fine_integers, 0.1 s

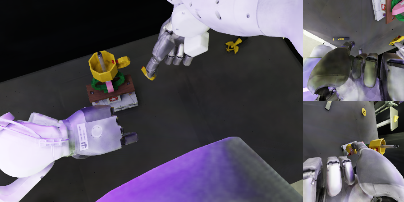R 485 -94 179, -43 66 -62, -36 51 78, 25, tips -29 -79 199, -25 -110 197, -14 -76 99, 6 -79 90, 22 -88 79. L 352 43 204, 21 -21 -96, 5 -97 22, 26, tips -44 79 196, -41 114 196, -18 73 100, 1 74 93, 22 80 85. Camera 187 29 789, 35 -14 -93, -37 -93 0
48531,-9446,17859,7795,-25171,-12223,2496,-2933,-7927,19910,-2489,-11029,19678,-1361,-7635,9948,592,-7902,9019,2223,-8780,7922,35183,4303,20424,29058,1083,2978,2639,-4404,7888,19560,-4122,11362,19578,-1825,7330,9994,100,7417,9303,2157,8033,8534

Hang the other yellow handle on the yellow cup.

47898,-8619,18647,7062,-25003,-12962,0,-2932,-7924,19911,-2489,-11028,19678,-1361,-7635,9948,592,-7902,9019,2223,-8780,7922,35111,3819,20880,29173,147,3265,2572,-4404,7888,19560,-4122,11363,19578,-1826,7331,9994,107,7407,9315,2157,8033,8534
